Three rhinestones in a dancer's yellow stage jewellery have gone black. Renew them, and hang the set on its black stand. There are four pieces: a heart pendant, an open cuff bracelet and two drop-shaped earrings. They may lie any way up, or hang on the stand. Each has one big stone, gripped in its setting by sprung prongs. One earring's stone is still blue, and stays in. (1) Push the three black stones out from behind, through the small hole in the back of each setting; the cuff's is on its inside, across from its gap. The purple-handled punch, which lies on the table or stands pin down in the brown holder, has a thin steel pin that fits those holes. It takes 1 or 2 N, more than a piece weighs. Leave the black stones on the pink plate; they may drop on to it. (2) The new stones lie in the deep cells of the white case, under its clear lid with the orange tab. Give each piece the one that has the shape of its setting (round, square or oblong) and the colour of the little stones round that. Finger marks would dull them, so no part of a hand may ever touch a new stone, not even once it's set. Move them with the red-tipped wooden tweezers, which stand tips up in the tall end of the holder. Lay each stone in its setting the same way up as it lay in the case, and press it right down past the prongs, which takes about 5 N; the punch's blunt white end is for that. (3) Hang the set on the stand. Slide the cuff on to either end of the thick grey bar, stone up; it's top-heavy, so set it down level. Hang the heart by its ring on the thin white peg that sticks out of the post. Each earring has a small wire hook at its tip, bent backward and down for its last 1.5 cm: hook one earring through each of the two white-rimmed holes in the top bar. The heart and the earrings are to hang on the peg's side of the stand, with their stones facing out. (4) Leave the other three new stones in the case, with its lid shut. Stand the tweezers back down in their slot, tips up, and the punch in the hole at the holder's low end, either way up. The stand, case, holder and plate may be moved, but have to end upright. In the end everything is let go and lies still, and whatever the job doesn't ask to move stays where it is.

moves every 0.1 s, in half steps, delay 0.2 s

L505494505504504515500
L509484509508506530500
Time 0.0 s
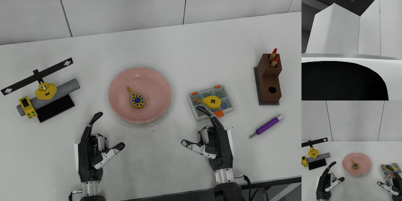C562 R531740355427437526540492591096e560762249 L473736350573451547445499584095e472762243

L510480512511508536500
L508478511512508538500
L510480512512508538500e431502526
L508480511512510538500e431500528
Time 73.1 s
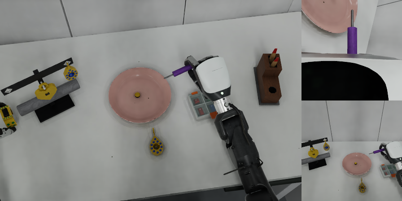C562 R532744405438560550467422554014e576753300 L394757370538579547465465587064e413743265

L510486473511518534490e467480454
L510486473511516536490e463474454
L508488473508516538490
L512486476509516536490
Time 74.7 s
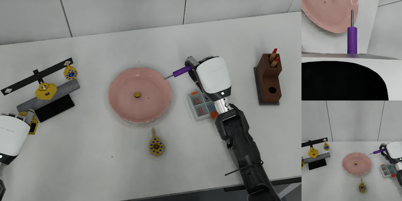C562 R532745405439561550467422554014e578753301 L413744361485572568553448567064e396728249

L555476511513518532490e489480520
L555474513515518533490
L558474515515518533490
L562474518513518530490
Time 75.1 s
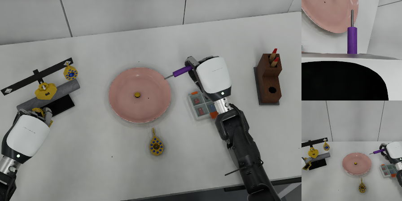C562 R532745405439561550467422554014e578753301 L424741362478562575572459556064e395726253

L567476523513518530490
L569478525515518533490
L573480526513518530490
L577482526513518530490
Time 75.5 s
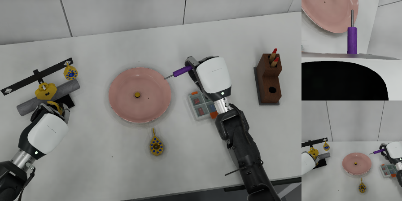C562 R532745405439561550467422554014e578753301 L434738366472549583586474544064e395725260

L578482531515518531490
L580482531513518530490e510486566
L582484533513518530490e511480573
L580480535515518533490
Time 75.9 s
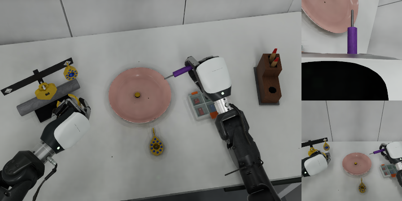C562 R532745405439561550467422554014e578753301 L447738371472536589594493533064e397724270

L579482537515518531490
L579488537515518531490
L579494537513516530490e526474577
L577498536513516532490e528466579
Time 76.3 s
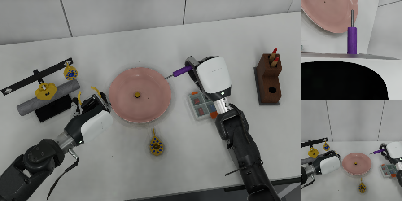C562 R532745405439561550467422554014e578753301 L461736377476521595597514522064e401721282

L575492538517516535490
L571490539515514531490
L551492524509510518490e524470552
L546498519507510517490e521464548
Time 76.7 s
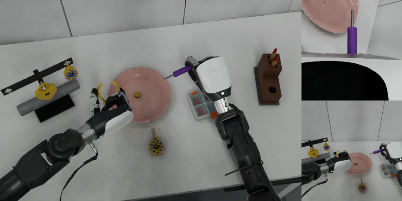C562 R532745405439561550467422554014e578753301 L473738383481507598592535515064e406717295

L539498522509510522490
L537496524509508520490
L530496515506506511490
L527500508505506509490e515470531
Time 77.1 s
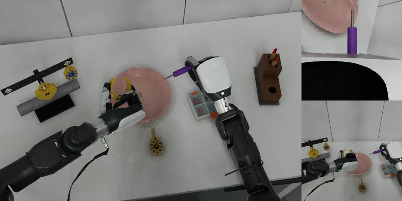C562 R532745405439561550467422554014e578753301 L480739387486501599588546512064e410712303

L523506508504506511490e515464533
L520498511506506513490
L520490515507504509490
L520496511505504509490
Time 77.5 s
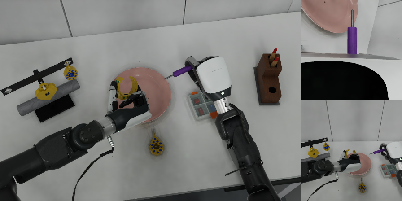C562 R532745405439561550467422554014e578753301 L484741388489499599584553510064e413708308

L519504507505504509490e517474523
L517506507503504509490e516470525
L513496506503504507490
L509488507
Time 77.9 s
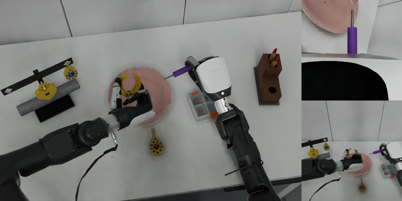C562 R532745405439561550467422554014e578753301 L486743389491496600581558509063e415705311

L506494503
L504498501
L504498499
L504498499
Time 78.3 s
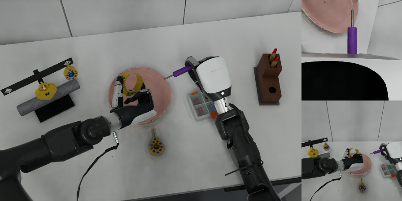C562 R532745405439561550467422554014e578753301 L487741390492495600581558510063e418703313

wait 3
L521510509506504513490
L537520520510510528490
L549526524509512536490
L551524522511512536490e569460549
L549522522511514536490e571454550
L549516524512516538490
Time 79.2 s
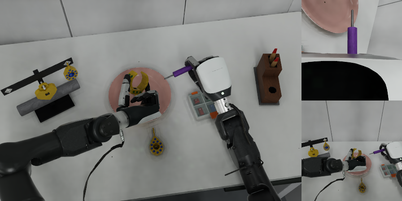C562 R532745405439561550467422554014e578753301 L493747394500488599567574509063e425701318

L545514525514514537490
L541524521513512536490
R495486507500492486490 L527520508504506523490e559470523
R489474517502484472490 L516508501501502508490e540466518
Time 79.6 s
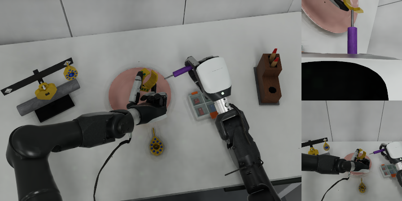C562 R532745405439561550467422554014e579752302 L500751398512481597547588511063e437695325

R483460528507482467490 L514488504504504503490
R480458535508482465490 L508492503
R474466538506484462490e533434572
R473470540506484460490e529428573 Le515480506
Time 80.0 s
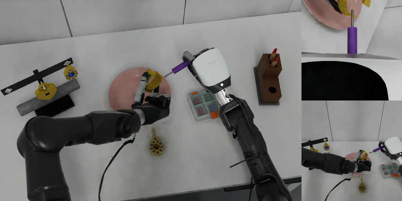C562 R530739409447571546447430547014e583746310 L502752398514481597544589511063e443691327

R472472538506484460490 Le519476507
R468476534506484462490 L504492503
R464484521505484468490 L504494503
R466492511504486474490e506444541
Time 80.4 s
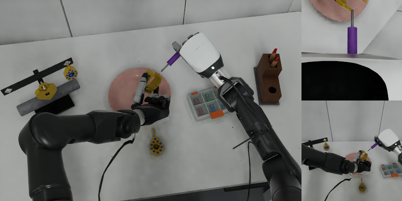C562 R524735415461581544426444538014e587734321 L502752398514482597544589511063e444689328

R474506498501492484490e512464524
R485512494502498490490 Le515484504
R487514490 Le517482505
R491510493 L504494503
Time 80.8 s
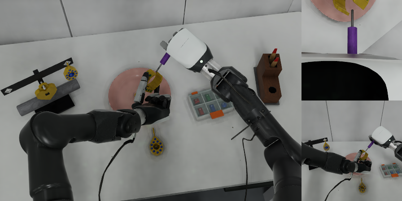C562 R518736416468585543418453532014e587728327 L502753398513482598545589510063e445688328

R493510493e508492503 L504494503
R491514493e508492501
R491514491
R493506493
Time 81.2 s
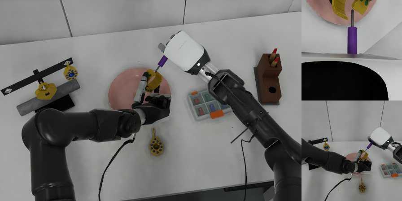C562 R517739414469585542417454532014e587728327 L502752398514481597544589511063e447686329

R491506491 Le514488504
R495508493 Le514488504
R498508498 L506496501
R500506500 L506496501
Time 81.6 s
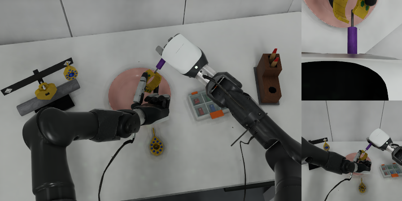C562 R516738413468584543418453532014e588728326 L501753398514482597543589510063e448685329

R500504500
R500504500
R500504500
R500504500
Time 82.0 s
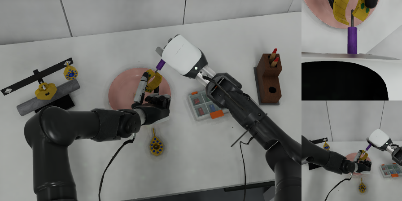C562 R516738413469585543417453532014e588728326 L502752398514481597544589511063e449685329

R500504500
R500504500
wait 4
R498508498
R497514493498500502490
R492518489
R488518488
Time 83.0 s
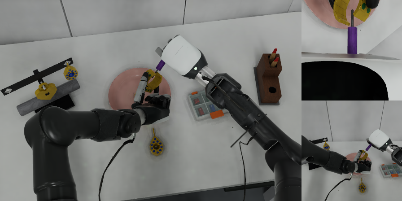C562 R515740412469585543418454532014e587729326 L502752398514481597544589511063e449685329

R484514485
R484514485
R488512486
R490510488
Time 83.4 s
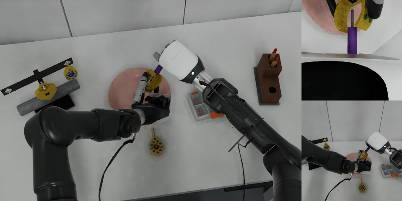C562 R513742410468585542418453532014e587731324 L502752398514481597544589511063e449685329

R491508491
R491508491
R491510491
R491510491
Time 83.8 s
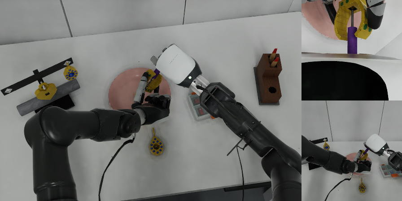C562 R511744408468585542418453533014e586732323 L502752398514481597544589511063e449685329

R491508491
R488510488
R489508490
R495504495
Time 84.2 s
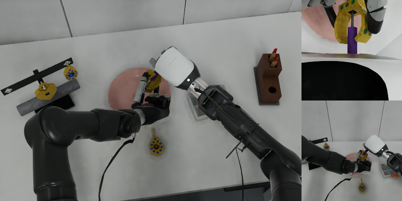C562 R510746407469585543418453533014e585733323 L502752398514482597544589511063e449685329

hold
hold
hold
hold
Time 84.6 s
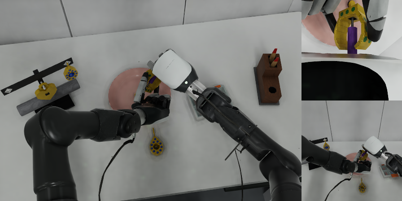C562 R509746406468585542418453532014e585733323 L502752398514481597544589511063e449685329

R514488514
R526476526
R533468536
R538460540502500502490
R537460538
R535460538
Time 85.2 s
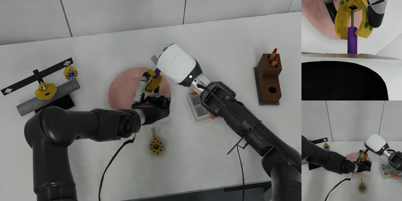C562 R514743411468585541418453533014e587730325 L502752398514481597544589511063e449685329

R535460538 Le510492502
R535460538 Le510490502
R523472524e515462519 L497484483
R511484510e514472512 L491472466
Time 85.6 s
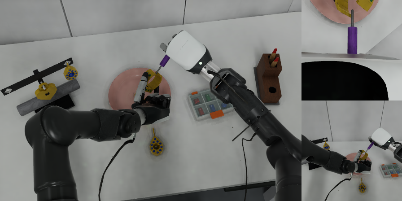C562 R520737417467585541418453533014e589725328 L502752399514481597544589511063e449683330

R504494503 L490474462496498497490
R500496502 L478474470495492493490
R500492502 L481482481491486482490
R502492502 L482494487484482475490e479492495
